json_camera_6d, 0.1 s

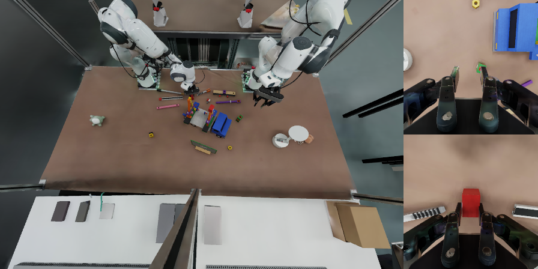R -94 -368 1195, 0 31 95, -98 20 -7, 28. L 350 -181 785, -9 48 87, -90 -41 14, 32. Camera 1053, 0 -31 -95
{"right": {"position": [-0.094, -0.368, 1.195], "rotation": [0.211, 0.929, -0.304, -0.977, 0.200, -0.067], "gripper": 0.028}, "left": {"position": [0.350, -0.181, 0.785], "rotation": [-0.427, 0.772, -0.471, -0.900, -0.413, 0.139], "gripper": 0.032}}

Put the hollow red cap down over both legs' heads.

{"right": {"position": [-0.097, -0.368, 1.192], "rotation": [0.211, 0.927, -0.309, -0.977, 0.197, -0.075], "gripper": 0.000}, "left": {"position": [0.349, -0.181, 0.785], "rotation": [-0.427, 0.772, -0.471, -0.900, -0.413, 0.139], "gripper": 0.032}}
